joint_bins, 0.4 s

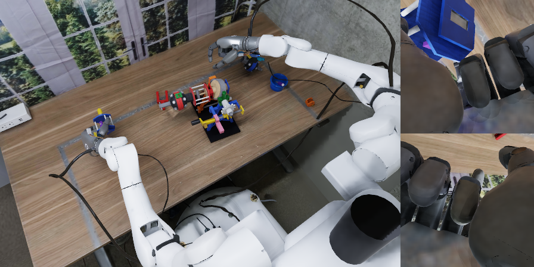R joints -16 -67 -46 -102 11 -11 18, 649 -199 218, 10 50 -86, -98 22 1, 26, tips -58 -136 235, -56 -170 235, -24 -130 145, -1 -129 144, 15 -131 138. L joints 37 20 8 -97 -13 64 20, 693 286 115, 57 -61 -56, 27 78 -57, 59, tips -63 135 223, -64 206 223, -26 152 124, -7 162 127, 13 158 114. Camera -15 290 1093, 42 -27 -87, -54 -84 0

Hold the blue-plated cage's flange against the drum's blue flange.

144 139 132 129 135 115 141 100 127 130 129 127 125 129 128 128 128 128 128 128 128 128 128 145 156 128 113 127 103 106 44 128 128 128 128 128 128 128 128 128 128 128 128 128 128 128
